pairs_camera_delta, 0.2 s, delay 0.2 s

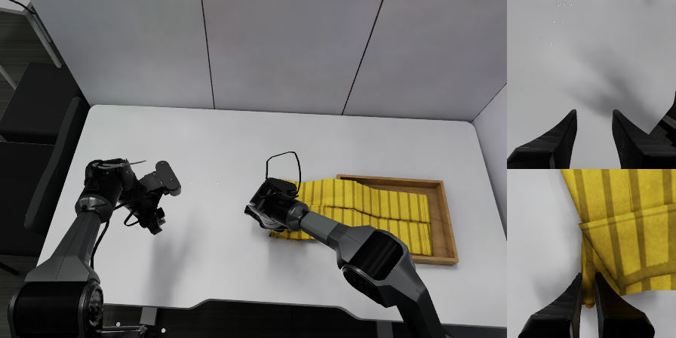R 59 143 993, 14 36 92, 94 25 -24, 12. L -224 103 874, 14 42 90, 51 75 -43, 38. Camera 960, 0 -49 -87

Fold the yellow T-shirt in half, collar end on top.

R: position x=+29 y=-43 z=-85 rotation rx=+0.7 ry=-15.1 rz=-0.3 grip=-12 | L: position x=+0 y=+0 z=+0 grip=+1
